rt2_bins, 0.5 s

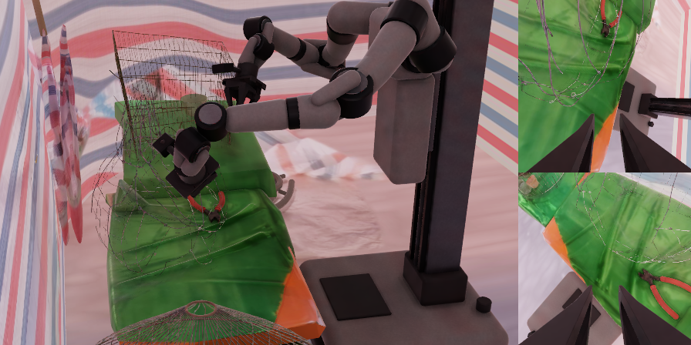R 426 -125 311, 31 60 -74, 65 -70 -29, 26. L 558 194 278, -26 -66 -71, -78 -29 55, 26. Base. Camera 714 1757 1066, -16 -89 -44, -98 18 0

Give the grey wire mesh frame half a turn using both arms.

0 128 128 128 128 128 128 183 128 128 128 128 128 128 182 148 127 128
